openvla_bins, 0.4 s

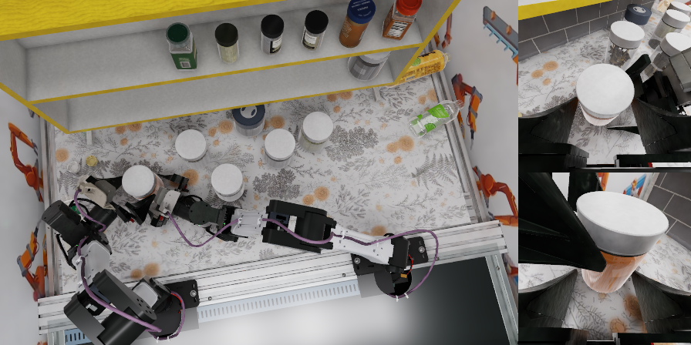R -287 52 1118, -91 -40 11, 41 -91 6, 90. L -313 37 1058, 57 -74 36, 82 51 -26, 91. Camera 1130, 0 -22 -98

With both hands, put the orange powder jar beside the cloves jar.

127 128 128 128 128 128 240 128 128 128 127 127 127 245
